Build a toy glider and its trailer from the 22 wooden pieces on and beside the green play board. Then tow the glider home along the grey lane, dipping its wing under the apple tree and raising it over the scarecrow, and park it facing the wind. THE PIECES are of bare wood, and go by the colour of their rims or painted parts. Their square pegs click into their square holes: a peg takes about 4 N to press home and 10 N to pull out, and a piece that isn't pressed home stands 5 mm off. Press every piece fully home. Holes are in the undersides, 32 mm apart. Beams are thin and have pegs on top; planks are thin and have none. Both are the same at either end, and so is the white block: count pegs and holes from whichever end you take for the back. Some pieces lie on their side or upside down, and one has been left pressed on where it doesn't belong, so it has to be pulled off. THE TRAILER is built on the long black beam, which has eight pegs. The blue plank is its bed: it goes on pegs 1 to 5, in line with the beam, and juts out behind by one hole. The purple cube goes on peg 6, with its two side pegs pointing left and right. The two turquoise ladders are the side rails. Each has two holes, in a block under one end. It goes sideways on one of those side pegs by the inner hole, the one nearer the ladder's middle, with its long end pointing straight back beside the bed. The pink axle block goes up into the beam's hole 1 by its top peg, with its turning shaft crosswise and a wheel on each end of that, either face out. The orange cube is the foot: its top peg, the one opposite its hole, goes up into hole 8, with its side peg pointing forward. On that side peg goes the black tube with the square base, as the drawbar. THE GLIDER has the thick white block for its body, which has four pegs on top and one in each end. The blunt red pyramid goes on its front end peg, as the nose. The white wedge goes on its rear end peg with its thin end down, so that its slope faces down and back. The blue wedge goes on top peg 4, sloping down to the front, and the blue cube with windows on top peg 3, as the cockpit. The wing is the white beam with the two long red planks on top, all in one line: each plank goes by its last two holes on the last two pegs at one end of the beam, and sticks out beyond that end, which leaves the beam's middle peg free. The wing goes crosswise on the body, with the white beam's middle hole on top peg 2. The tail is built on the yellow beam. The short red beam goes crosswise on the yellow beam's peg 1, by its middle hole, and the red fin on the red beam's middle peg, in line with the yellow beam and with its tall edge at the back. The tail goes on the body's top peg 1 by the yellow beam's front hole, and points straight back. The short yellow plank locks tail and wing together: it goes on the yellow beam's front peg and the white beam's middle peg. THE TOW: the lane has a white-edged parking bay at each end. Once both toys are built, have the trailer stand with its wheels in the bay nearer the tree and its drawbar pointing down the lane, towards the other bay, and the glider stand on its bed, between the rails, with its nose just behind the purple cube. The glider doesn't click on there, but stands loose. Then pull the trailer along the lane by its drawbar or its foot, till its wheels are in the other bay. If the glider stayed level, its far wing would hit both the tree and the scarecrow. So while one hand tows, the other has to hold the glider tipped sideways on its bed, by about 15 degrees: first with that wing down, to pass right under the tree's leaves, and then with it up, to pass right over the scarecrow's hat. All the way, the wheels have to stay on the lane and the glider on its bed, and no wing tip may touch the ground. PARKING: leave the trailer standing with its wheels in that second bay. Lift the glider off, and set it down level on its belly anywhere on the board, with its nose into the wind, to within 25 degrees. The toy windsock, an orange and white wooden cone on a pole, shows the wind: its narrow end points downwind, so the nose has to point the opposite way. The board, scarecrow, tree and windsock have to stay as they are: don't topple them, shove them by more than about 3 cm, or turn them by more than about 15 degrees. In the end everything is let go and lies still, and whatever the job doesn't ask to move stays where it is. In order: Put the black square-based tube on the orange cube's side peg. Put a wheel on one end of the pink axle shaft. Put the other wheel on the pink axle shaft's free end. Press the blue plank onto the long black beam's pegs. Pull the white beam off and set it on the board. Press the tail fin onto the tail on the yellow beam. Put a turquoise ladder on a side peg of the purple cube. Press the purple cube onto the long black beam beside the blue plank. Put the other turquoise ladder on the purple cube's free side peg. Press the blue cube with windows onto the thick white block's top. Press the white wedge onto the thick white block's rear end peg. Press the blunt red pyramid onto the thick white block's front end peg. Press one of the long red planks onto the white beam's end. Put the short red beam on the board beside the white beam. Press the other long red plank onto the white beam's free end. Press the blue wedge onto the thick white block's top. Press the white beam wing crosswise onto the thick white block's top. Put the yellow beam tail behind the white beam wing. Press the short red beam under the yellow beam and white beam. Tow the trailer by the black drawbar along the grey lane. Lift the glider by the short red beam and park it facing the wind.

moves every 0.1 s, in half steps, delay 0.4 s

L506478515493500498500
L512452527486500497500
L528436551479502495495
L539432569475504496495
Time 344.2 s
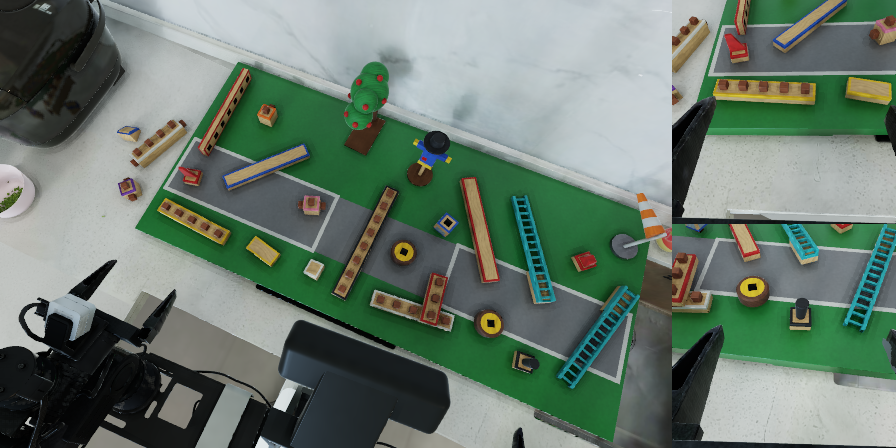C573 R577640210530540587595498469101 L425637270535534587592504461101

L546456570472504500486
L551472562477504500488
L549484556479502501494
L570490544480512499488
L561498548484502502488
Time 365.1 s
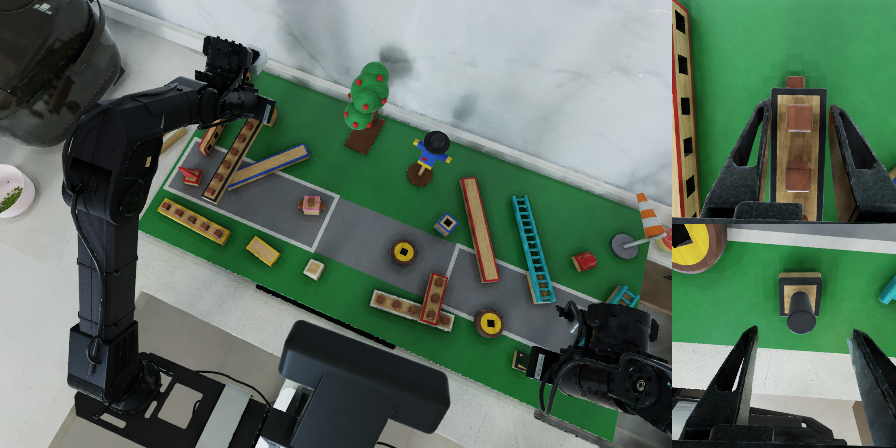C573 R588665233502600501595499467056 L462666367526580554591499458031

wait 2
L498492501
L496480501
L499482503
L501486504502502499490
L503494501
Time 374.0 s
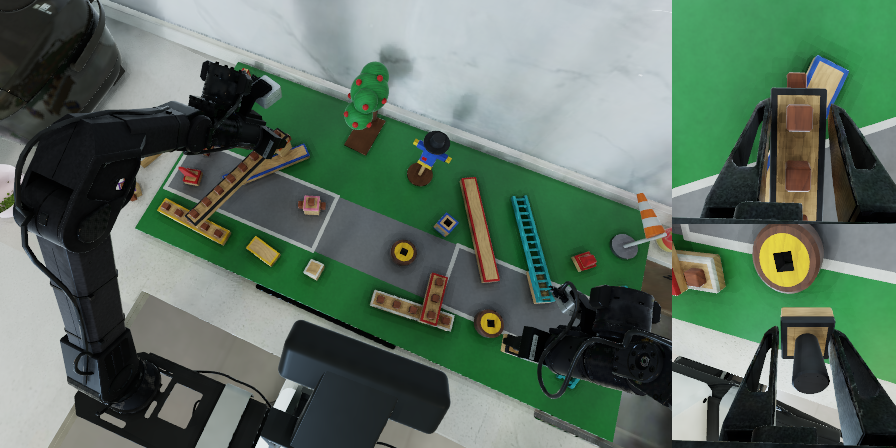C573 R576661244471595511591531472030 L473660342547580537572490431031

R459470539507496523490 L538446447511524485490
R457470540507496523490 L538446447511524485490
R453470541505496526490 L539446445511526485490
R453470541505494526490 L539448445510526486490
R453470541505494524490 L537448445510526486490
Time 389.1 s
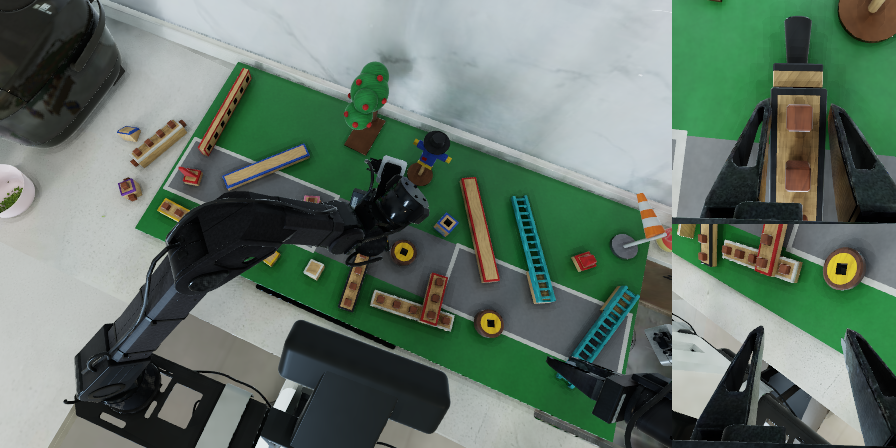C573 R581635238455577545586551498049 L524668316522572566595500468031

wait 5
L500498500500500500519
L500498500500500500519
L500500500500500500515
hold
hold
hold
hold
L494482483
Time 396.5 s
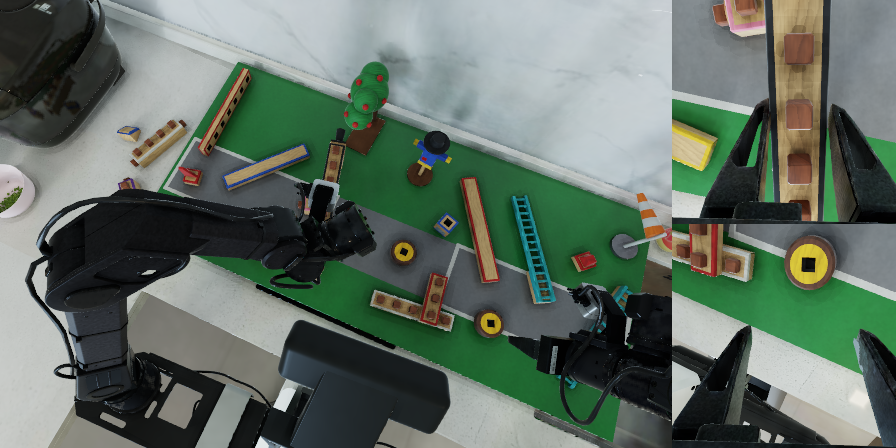C573 R578650244479596521597523488069 L493661294508590543597502477032

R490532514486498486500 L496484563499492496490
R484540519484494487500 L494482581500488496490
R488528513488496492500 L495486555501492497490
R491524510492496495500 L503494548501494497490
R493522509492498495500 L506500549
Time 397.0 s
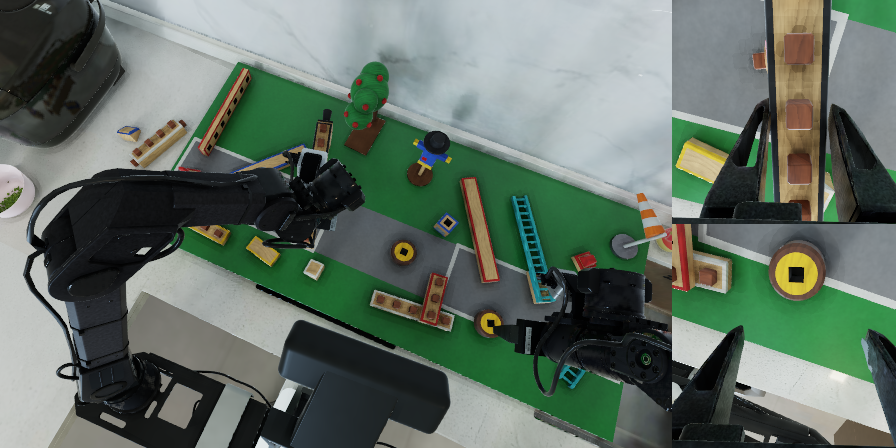C573 R576657248492599508599509488075 L488658308505591540599501485032

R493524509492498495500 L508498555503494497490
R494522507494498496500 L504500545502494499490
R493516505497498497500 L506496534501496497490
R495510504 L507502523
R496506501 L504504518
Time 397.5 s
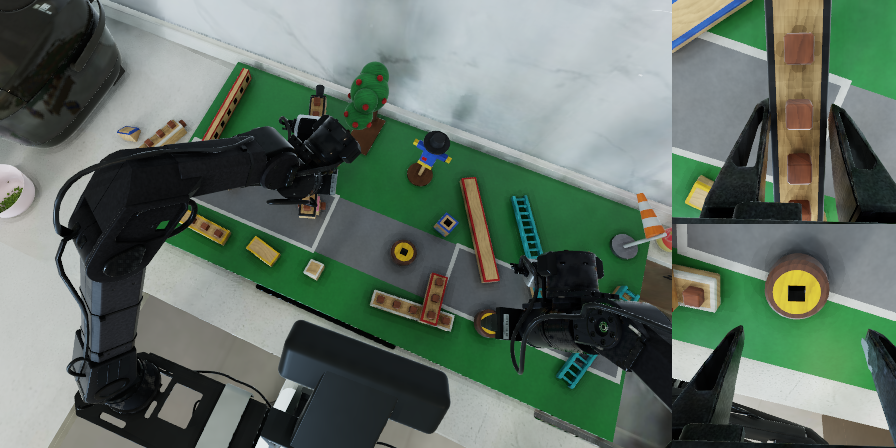C573 R575663250498600500599502489075 L488658322503591541600501491032

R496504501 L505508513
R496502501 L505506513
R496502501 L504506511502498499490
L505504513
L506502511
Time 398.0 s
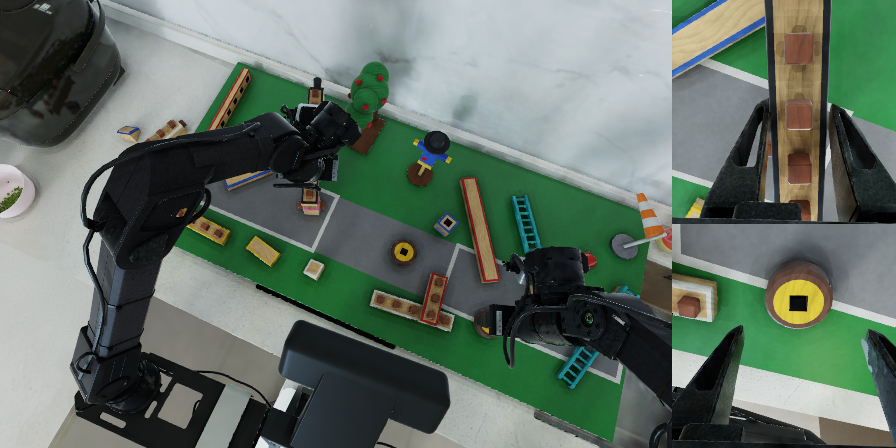C573 R574664251500600499599500490075 L488661326502592540600501492032

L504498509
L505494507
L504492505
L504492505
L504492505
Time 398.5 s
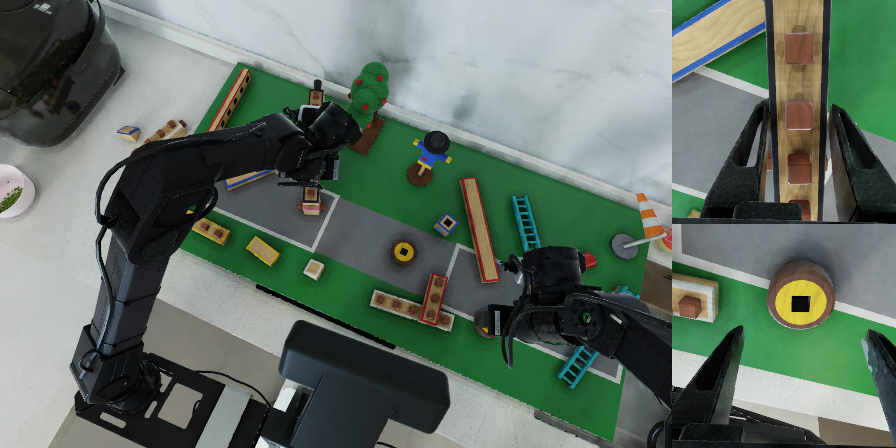C573 R574665251500600499600500490075 L488664328501592539600502493032

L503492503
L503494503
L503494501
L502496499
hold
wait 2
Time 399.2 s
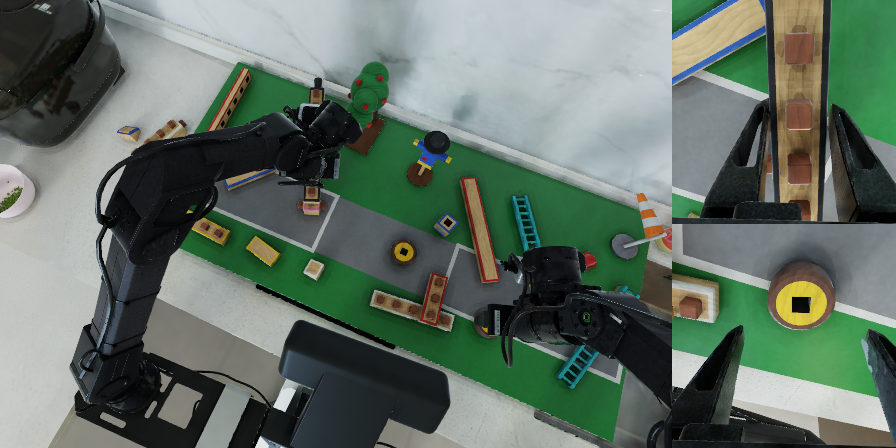C573 R574665251500600499600500490075 L489663328502592540600501493032

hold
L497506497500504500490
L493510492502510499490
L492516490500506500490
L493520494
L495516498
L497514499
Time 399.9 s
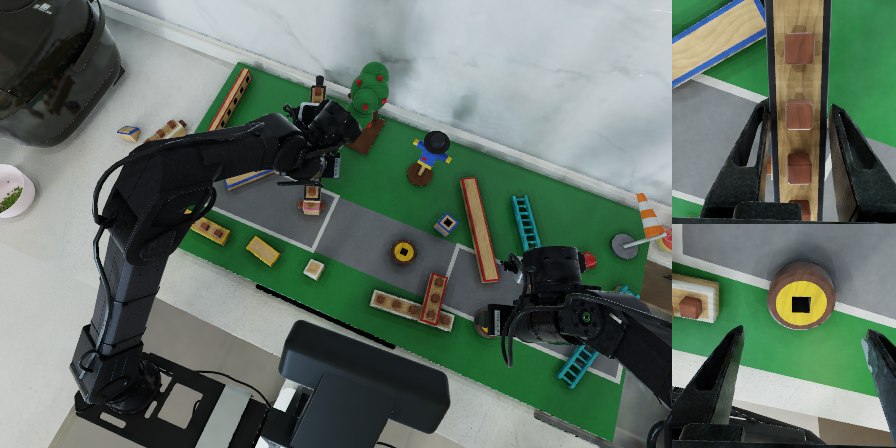C573 R574665251500600499600500490075 L489663328505591541599500490032

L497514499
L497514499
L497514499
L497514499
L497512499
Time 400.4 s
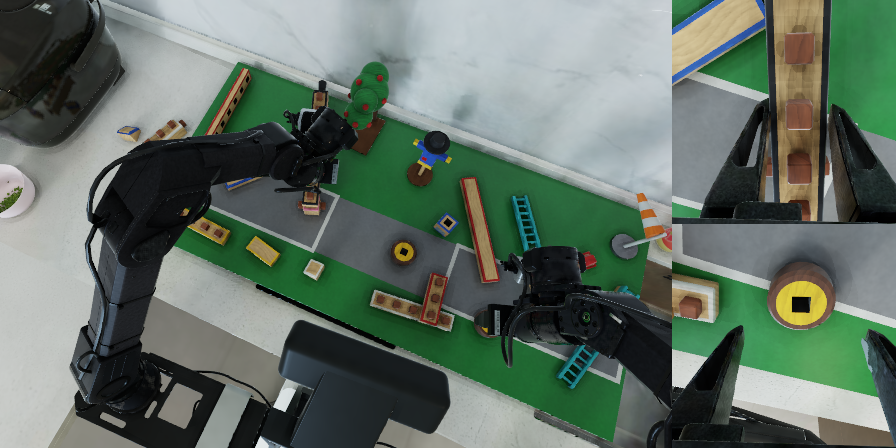C573 R574665251500600499600500490075 L489665327505591541599499489032

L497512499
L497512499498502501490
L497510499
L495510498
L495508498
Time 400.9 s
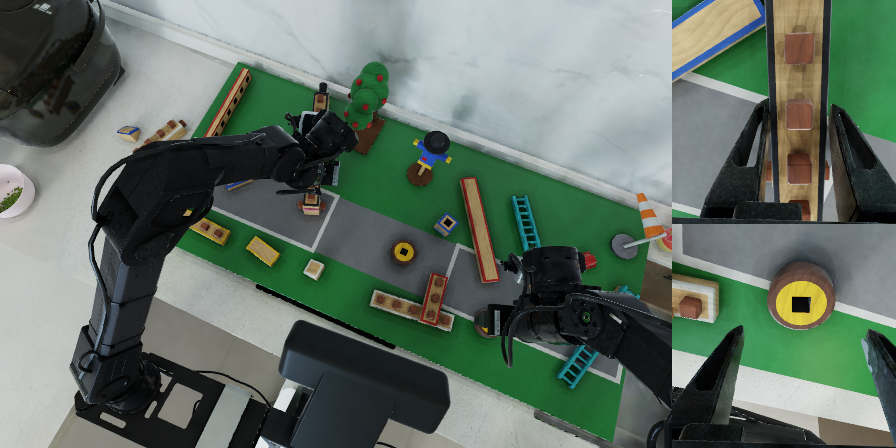C573 R574665251500600499600500490075 L489667327505591541599499489032

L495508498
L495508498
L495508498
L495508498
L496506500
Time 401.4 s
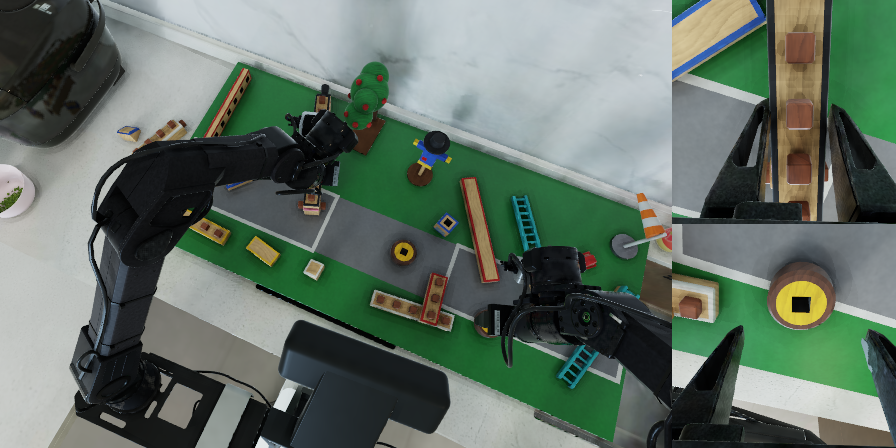C573 R574665251500600499600500490075 L489667327506591541599499489031

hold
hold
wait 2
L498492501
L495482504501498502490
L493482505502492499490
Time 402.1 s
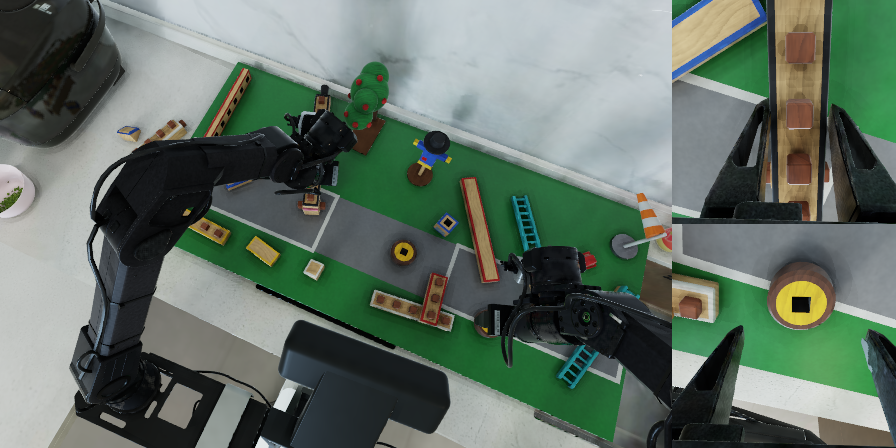C573 R574665251500600499600500490075 L489667327506591541599499489031

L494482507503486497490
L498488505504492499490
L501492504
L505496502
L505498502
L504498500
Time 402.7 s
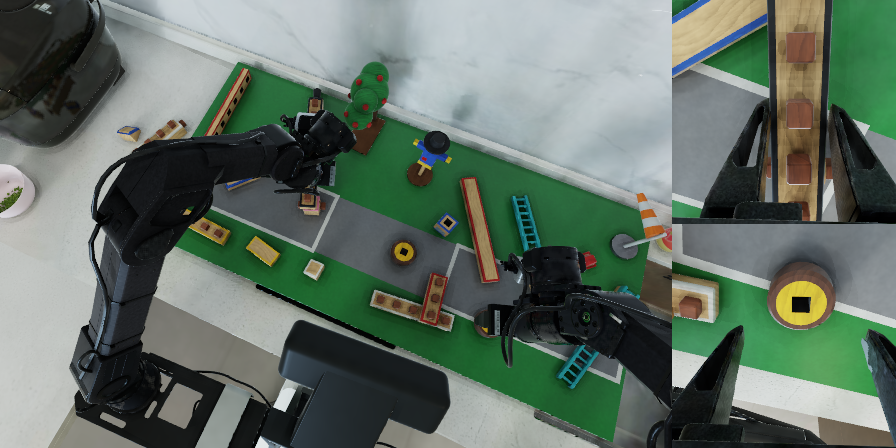C573 R574665251500600499600500490075 L486667327501592539600501494031

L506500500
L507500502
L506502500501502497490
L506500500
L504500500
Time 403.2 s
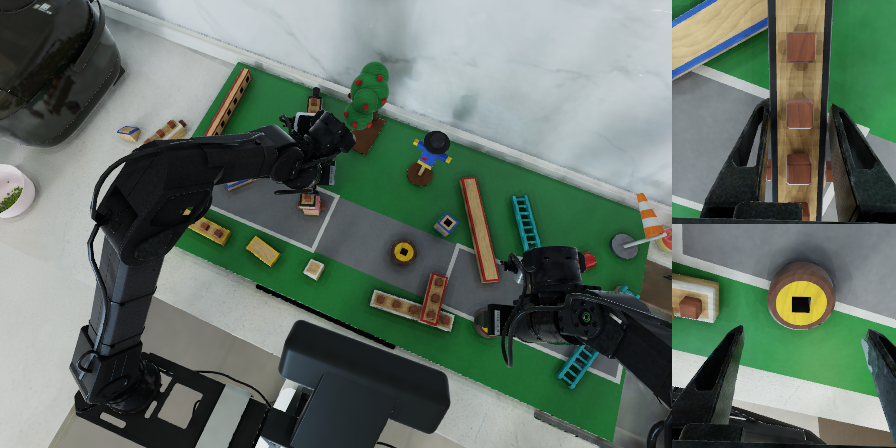C573 R574665251500600499600500490075 L487668327502591541600500494031

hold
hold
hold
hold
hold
